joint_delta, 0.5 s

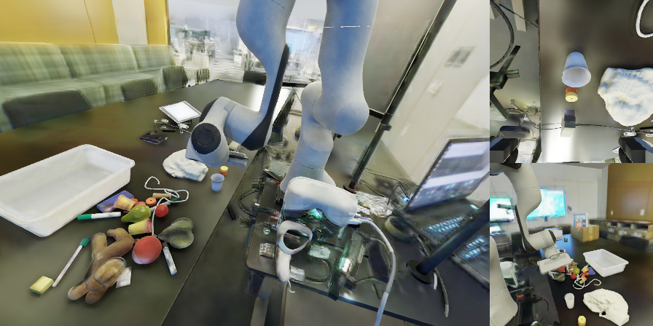R joints 26 10 4 -156 -60 125 29, 309 62 196, 14 -74 -66, 98 18 0, 76. Camera 99 640 587, 16 -83 -54, -95 -28 14

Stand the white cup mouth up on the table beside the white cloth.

done
